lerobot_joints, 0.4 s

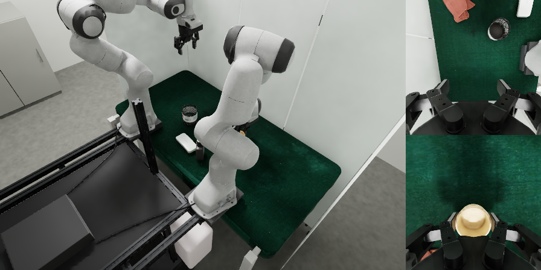R joints 6 16 17 -155 -39 164 108, 320 -137 39, -2 -11 -99, -100 6 2, 55. L joints -1 -41 0 -153 0 113 46, 333 297 358, 3 1 -100, -100 3 -3, 85. Camera -456 -681 1079, 45 49 -75, 74 -68 0
{"right_j1.pos": 5.6, "right_j2.pos": 16.2, "right_j3.pos": 16.9, "right_j4.pos": -155.5, "right_j5.pos": -38.7, "right_j6.pos": 163.9, "right_j7.pos": 108.3, "right_grip.pos": 64, "left_j1.pos": -0.9, "left_j2.pos": -41.5, "left_j3.pos": -0.2, "left_j4.pos": -153.3, "left_j5.pos": 0.0, "left_j6.pos": 113.1, "left_j7.pos": 45.8, "left_grip.pos": 100}

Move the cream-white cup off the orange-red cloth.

{"right_j1.pos": 2.1, "right_j2.pos": 8.1, "right_j3.pos": 20.8, "right_j4.pos": -159.1, "right_j5.pos": -32.1, "right_j6.pos": 160.5, "right_j7.pos": 101.2, "right_grip.pos": 17, "left_j1.pos": -0.9, "left_j2.pos": -41.5, "left_j3.pos": -0.2, "left_j4.pos": -153.3, "left_j5.pos": 0.0, "left_j6.pos": 113.1, "left_j7.pos": 45.8, "left_grip.pos": 100}
